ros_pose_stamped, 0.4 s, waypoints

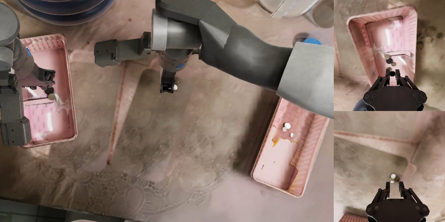R 377 9 60, 0 1 -100, 98 18 0, 22. L 313 259 67, 1 0 -100, -17 98 -1, 13. Camera 145 25 847, 20 -4 -98, 16 -98 8
right_pose: {position: {x: 0.3766, y: 0.0086, z: 0.0599}, orientation: {x: -0.642, y: -0.767, z: -0.002, w: 0.003}}
right_gripper: {position: 0.0218}
left_pose: {position: {x: 0.3133, y: 0.2594, z: 0.0675}, orientation: {x: -0.087, y: 0.996, z: -0.003, w: 0.006}}
left_gripper: {position: 0.0135}

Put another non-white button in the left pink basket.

right_pose: {position: {x: 0.3751, y: 0.0098, z: 0.0158}, orientation: {x: -0.641, y: -0.768, z: 0.001, w: 0.003}}
right_gripper: {position: 0.0208}
left_pose: {position: {x: 0.3104, y: 0.2610, z: 0.0253}, orientation: {x: -0.090, y: 0.996, z: 0.000, w: -0.001}}
left_gripper: {position: 0.0082}
